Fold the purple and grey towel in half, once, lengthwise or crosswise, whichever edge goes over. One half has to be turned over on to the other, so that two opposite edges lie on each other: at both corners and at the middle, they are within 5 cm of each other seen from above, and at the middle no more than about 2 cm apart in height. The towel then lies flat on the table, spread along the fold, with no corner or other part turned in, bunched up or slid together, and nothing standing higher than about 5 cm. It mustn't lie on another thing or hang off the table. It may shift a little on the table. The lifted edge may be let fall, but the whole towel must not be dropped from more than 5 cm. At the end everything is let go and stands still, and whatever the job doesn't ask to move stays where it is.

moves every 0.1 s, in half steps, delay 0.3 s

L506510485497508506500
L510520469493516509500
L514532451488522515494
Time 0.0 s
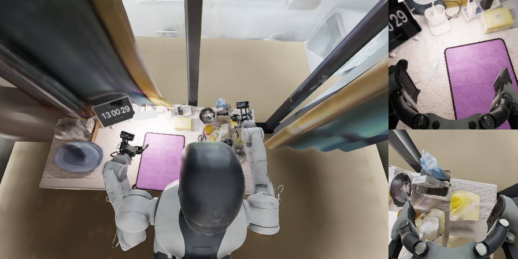C570 R571772380491557582599500512121e590763255 L419771331522559578596501472121e425756209

L515538441486528519494
L511526461490518513495
L509526461490518513490
L516532449488526517490e462458465
L513526461490518513493e457458469
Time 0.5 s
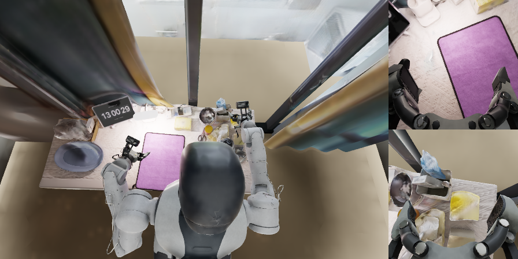C570 R571772380491557582599500512121e590763255 L423778321528569567588510453114e420751203

L513528457490520513487
L518536446488526517488
L513528459491518511492e460456479
L514528461491518511485e450448482
L516540446486528519487
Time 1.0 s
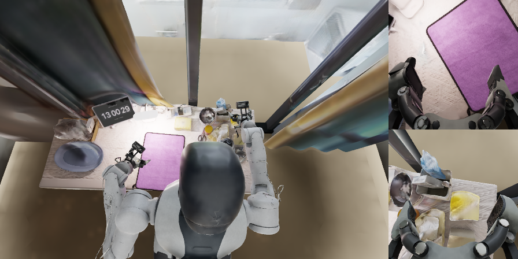C570 R571772380491557582599500512121e590763255 L426785310530578555576516437096e413743198

L515530457490520513491
L514528461491518511486e456454497
L518538452488526515487e441442503
L513530459488522513491
L515530459488520513486
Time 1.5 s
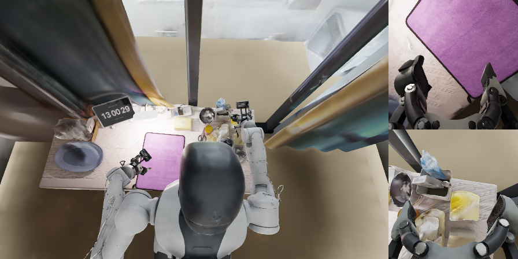C570 R571772380491557582599500512121e590763255 L429792300529585543561518423076e404733195

L516538451488526517487e454458519
L521548440486532519483e440450529
L521548436484534520489
L525544438484534520488
L524542444484532518493e456482553
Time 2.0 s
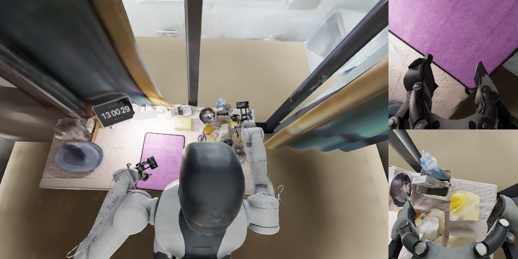C570 R571772380491557582599500512121e590763255 L432801290524592530542518411057e394725199

L524538448486532519495e455486563
L518538448486534520500
L518538448486532520500
L517536454486530519500
L515522474491518509500e487510545
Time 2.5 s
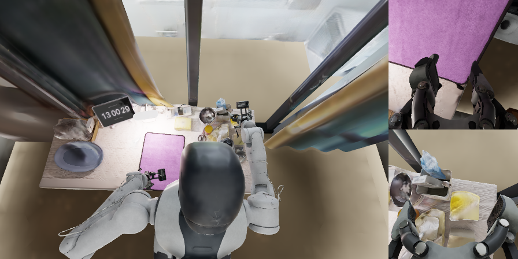C570 R571772380491557582599500512121e590763255 L437812274511599510510509401045e384722211

L512522481495510506500e488504537
L504526480497510506500
L507528475496508504500
L506524481496506504500
L506518485498504504500
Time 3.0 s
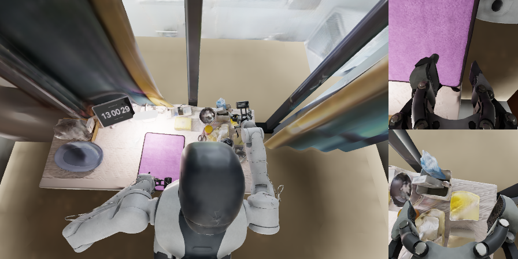C570 R571772380491557582599500512121e590763255 L440819267503600503495503400045e383725218

L503514488500504502500e494502517
L501512490498504502500e491498523
L499512492
L501510494
L501510492500502502500
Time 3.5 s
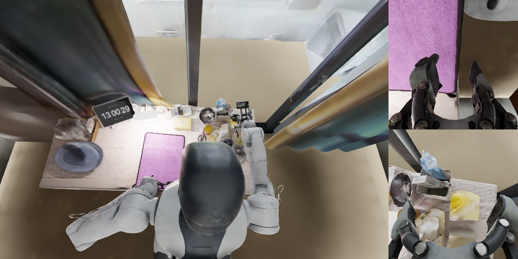C570 R571772380491557582599500512121e590763255 L441823264501600501491501400045e384727218

L503510492500502502500
L503508494e496504516
L500504498e494500517
hold
hold
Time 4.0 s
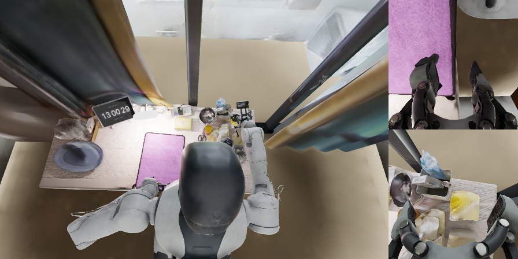C570 R571772380491557582599500512121e590763255 L442825262501600500491501400045e384728220

hold
L498504502498500502500
L498508504
L499512506
L500508504
L502508502
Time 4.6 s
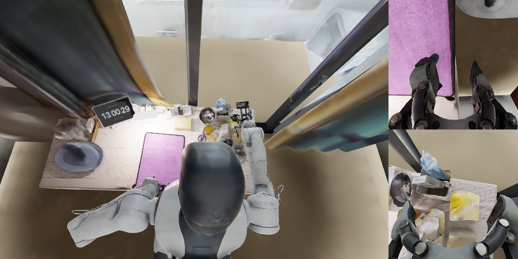C570 R571772380491557582599500512121e590763255 L441826263500600500490499400045e384729221

L502510500e496502514
L502512498e496502516
L500512500
L500512500
L500510500
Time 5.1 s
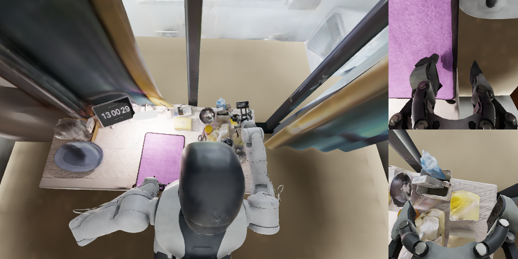C570 R571772380491557582599500512121e590763255 L441828263500600499490499400045e384730222

L500510500
L500500500
L500500500
hold
hold
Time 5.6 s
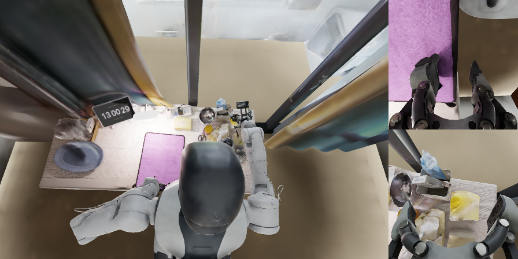C570 R571772380491557582599500512121e590763255 L441830263500600500490500400045e384730223

L500500500500500500460
L500500500500500500460
L500502496500500500466
L498502498500500500483
L498500502500500500492
L498500502500500500492
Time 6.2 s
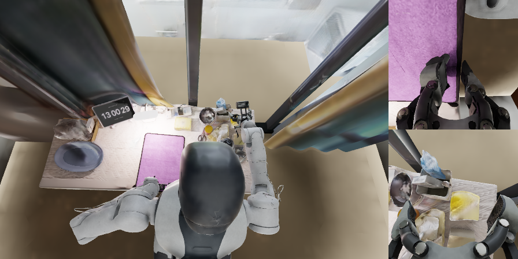C570 R571772380491557582599500512121e590763255 L441830263500600499490499401009e384730223

L498500502500500500492
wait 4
L500484504
L502468504
L505442513496500500492
L508426517492500501492
L509408543492502501492
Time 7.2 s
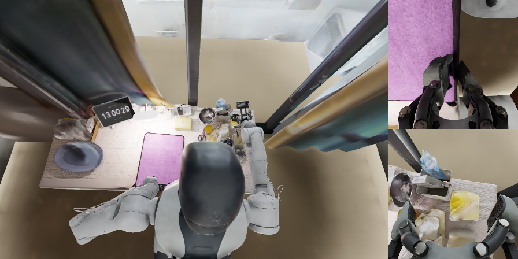C570 R571772380491557582599500512121e590763255 L440827264499600499490499400009e383729225

L511400560492502499492e486494567
L513400580496500500492e486492585
L510404586
L512410590
L505412593e484422621
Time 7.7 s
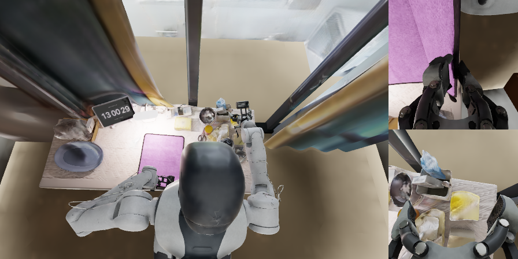C570 R571772380491557582599500512121e590763255 L442806273498599489491489401009e380725236

L505420599506504501492e496426606
L506422607506502501492
L506436603508500501492
L507456593510500501492
L507470575506502501492
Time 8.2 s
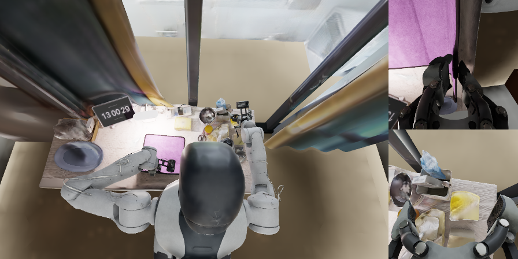C570 R571772380491557582599500512121e590763255 L444785296499600490490490401009e378713261

L505482547
L504494549504500500492
L507504559504500500492
L508506571e523490545
L507504547502502500492e514480534
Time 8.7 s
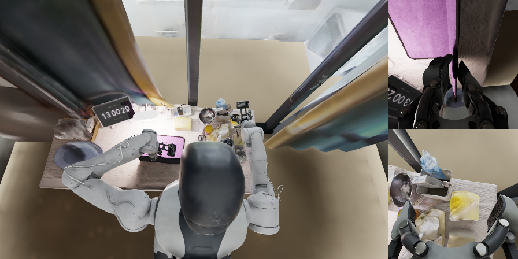C570 R571772380491557582599500512121e590763255 L446779313499600495490495401009e382708273

L503516545504502500492
L506532553
L507540559502500500492
L506530535e519492526
L505538529502500500492e517490524
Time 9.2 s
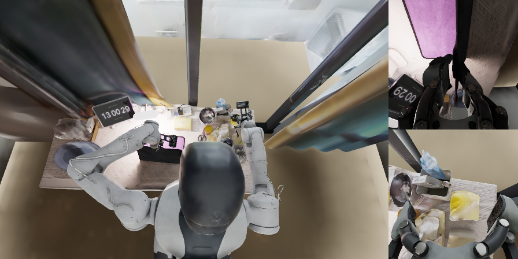C570 R571772380491557582599500512121e590763255 L447783328499600499490499401009e386707281

L502548538
L503558541502500500492
L505544525
L504546521504500500492
L507556531508502499492e519516514
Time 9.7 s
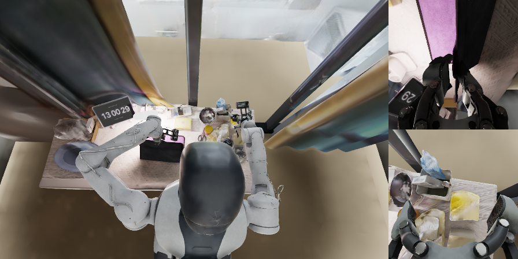C570 R571772380491557582599500512121e590763255 L448793339500600502490502400009e392710287

L506568533510500499492e522520515
L502546520506500501492
L504546519512500499492
L506556533520502498492
L507562529520502498492
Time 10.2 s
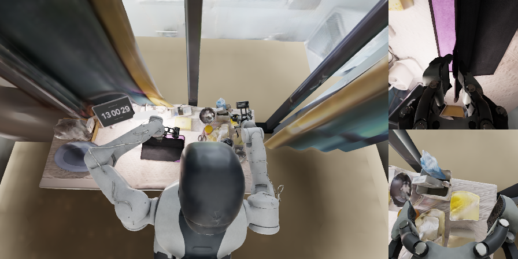C570 R571772380491557582599500512121e590763255 L449804346500600509490509401009e396714289

L503542510510500499492
L504538502508500499492
L505538509510502499492
L504540504506502499492
L502534502504500498492
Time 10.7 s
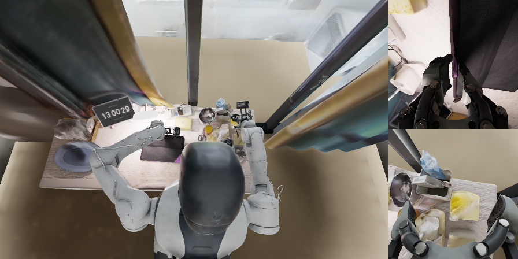C570 R571772380491557582599500512121e590763255 L449813355502597525491525404009e398719289

L502528502504500500492
L504524498504502500492
L502520498
L502518496502500500492
L502516498502500500492
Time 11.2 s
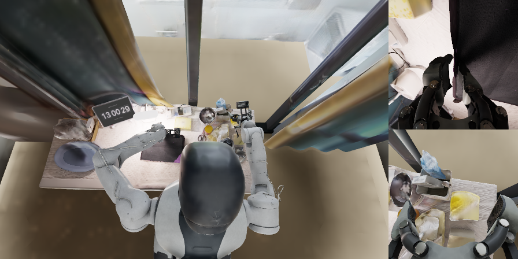C570 R571772380491557582599500512121e590763255 L450820357503595531491532406009e399722289

L502518496502502500492
L502518498502502500492
L503514494
L503510494
L501506492
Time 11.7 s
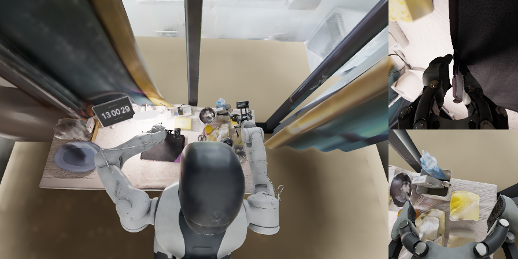C570 R571772380491557582599500512121e590763255 L450823358503594534490534407009e400723289

L501506492
L503506492
L503506492
L503506494
L503504494
hold
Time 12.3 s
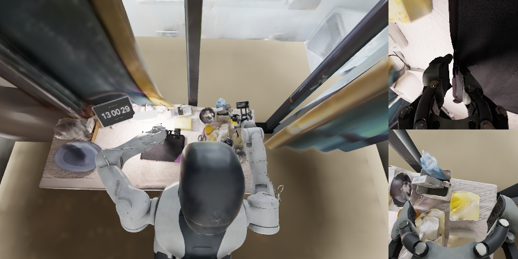C570 R571772380491557582599500512121e590763255 L450824358503594534490534407009e400724289

hold
hold
hold
L500500500500500500520
L500500500500500500520
L500498500500500500517
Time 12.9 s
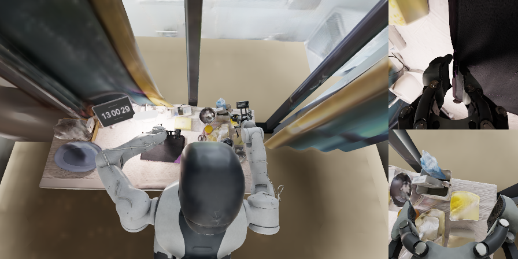C570 R571772380491557582599500512121e590763255 L450824358503594534490534406009e401724289

hold
hold
hold
hold
L497482490
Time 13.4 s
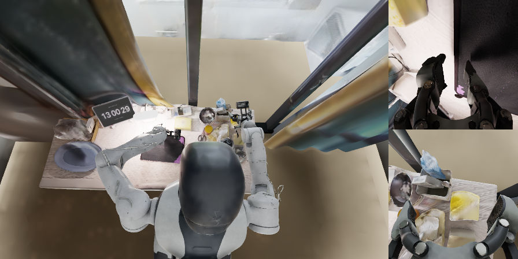C570 R571772380491557582599500512121e590763255 L450824357503594534490534406027e400724288

L497464477
L499434460
L498414447
L497402439
L497400435
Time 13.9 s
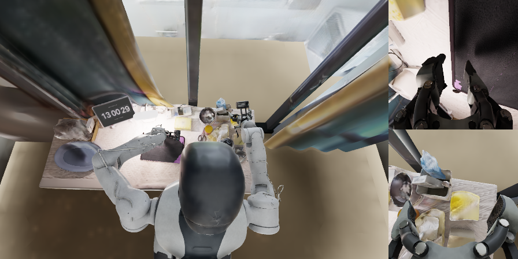C570 R571772380491557582599500512121e590763255 L449818352502594533490533406027e396721285

L498412443e457472453
L499424454e467478458
L499460474
L501486492
hold
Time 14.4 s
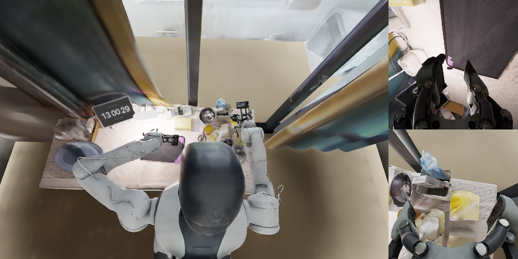C570 R571772380491557582599500512121e590763255 L448795337502594533490533406027e385712277

hold
hold
hold
hold
hold
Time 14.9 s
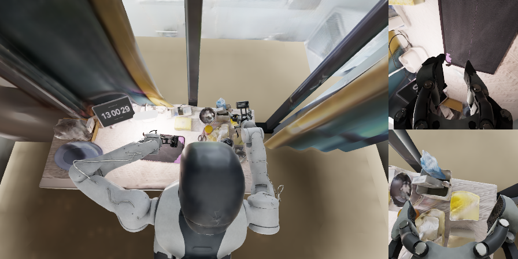C570 R571772380491557582599500512121e590763255 L448794336503594533490534406027e383711274

hold
hold
hold
hold
hold
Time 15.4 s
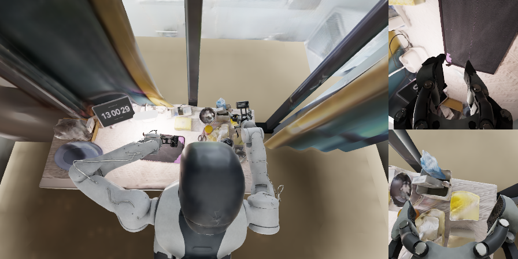C570 R571772380491557582599500512121e590763255 L448794336503594534490534406027e383711274

hold
hold
hold
hold
hold
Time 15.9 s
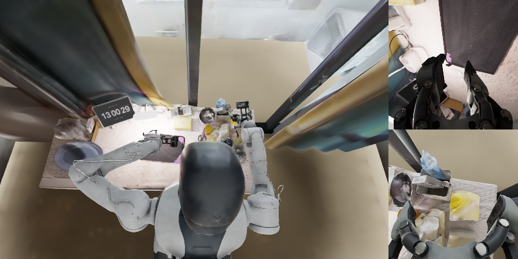C570 R571772380491557582599500512121e590763255 L448794336503594534490534406027e383711274

done
